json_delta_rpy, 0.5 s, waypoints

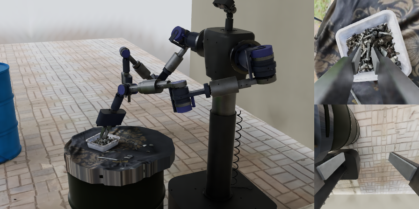R 415 -480 124, -1 0 -100, -3 -100 0, 90. L 665 -71 64, 32 -25 -91, -91 -35 -23, 21. Camera 974 1681 889, -32 -88 -34, -94 34 0

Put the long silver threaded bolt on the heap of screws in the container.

{"right": {"position": {"x": 0.0, "y": 0.1, "z": 0.0}}, "left": {"position": {"x": -27.3, "y": 15.2, "z": 18.7}, "rotation": {"roll": 0.8, "pitch": 1.7, "yaw": -0.4}, "grip": 0.22}}
